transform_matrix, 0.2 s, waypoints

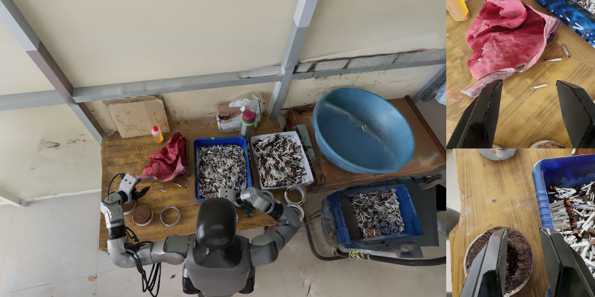R 206 10 97, -2 74 -67, 100 1 -2, 25. L 250 325 143, 68 -45 -57, -54 -84 1, 47. Camera -121 1 1166, 48 1 -88, 5 -100 2
right matrix: 0.008 1.000 -0.016 0.206 0.673 0.006 0.740 0.010 0.740 -0.017 -0.673 0.097; gripper: 0.025
left matrix: 0.487 -0.542 0.684 0.250 -0.303 -0.840 -0.450 0.325 0.819 0.012 -0.574 0.143; gripper: 0.047

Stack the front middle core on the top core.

right matrix: 0.062 0.996 0.064 0.216 0.643 -0.089 0.761 -0.029 0.764 -0.006 -0.646 0.103; gripper: 0.026
left matrix: 0.487 -0.542 0.685 0.250 -0.303 -0.840 -0.450 0.325 0.819 0.012 -0.573 0.143
